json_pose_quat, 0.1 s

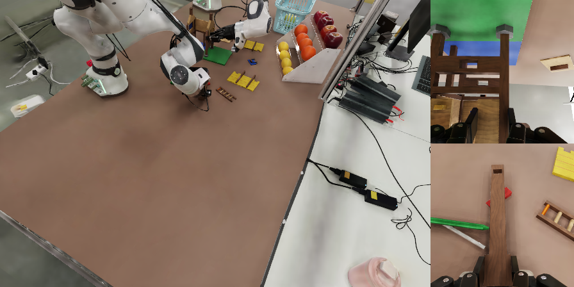R 423 -362 19, -6 59 -80, 94 31 15, 31. L 275 -24 132, -90 -10 -42, 11 -99 0, 37. Camera 861 -1141 862, -23 53 -82, 88 47 6
{"right": {"position": [0.423, -0.362, 0.019], "rotation": [0.203, -0.539, -0.782, -0.238], "gripper": 0.031}, "left": {"position": [0.275, -0.024, 0.132], "rotation": [0.029, 0.841, 0.046, -0.538], "gripper": 0.037}}

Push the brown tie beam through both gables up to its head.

{"right": {"position": [0.414, -0.363, 0.048], "rotation": [0.211, -0.545, -0.778, -0.229], "gripper": 0.020}, "left": {"gripper": 0.025}}
